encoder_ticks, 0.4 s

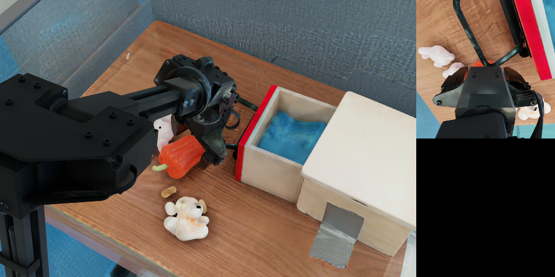R joints 7 19 17 18 49 14, 338 73 45, 7 23 -97, -32 -92 -24, 56. Camera 15 -157 603, 49 32 -81, 54 -84 0
2125,2266,2245,2256,2604,2203,56

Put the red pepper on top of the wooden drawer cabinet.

2138,2290,2252,2268,2579,2191,0
